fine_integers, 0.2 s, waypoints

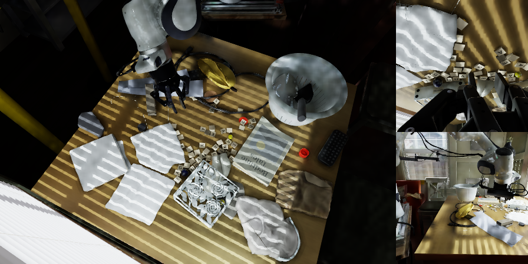R 685 -225 114, 46 31 -83, -53 85 2, 31. Camera 1143 -170 834, -45 1 -89, 1 100 0
68488,-22496,11382,-7018,24796,2397,3057

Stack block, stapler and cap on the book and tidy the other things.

69971,-25534,10378,-7306,24399,2361,3098
